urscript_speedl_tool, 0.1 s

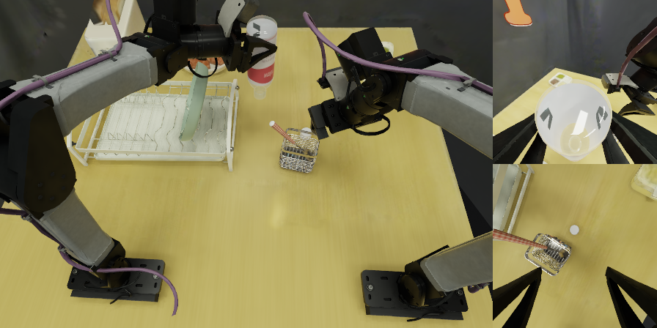R 178 541 392, -14 93 35, 94 2 33, 88. L 24 402 498, 91 26 33, 35 -2 -94, 56. Camera 710, -3 88 47, 100 3 0

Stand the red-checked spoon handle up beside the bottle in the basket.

speedl(in_tool([0.057, -0.167, -0.006, -0.03, 0.36, -1.01]), a=5) # right
rq_move(0) # right
speedl(in_tool([0.000, 0.000, 0.000, 0.00, 0.00, 0.00]), a=5) # left
rq_move(127) # left
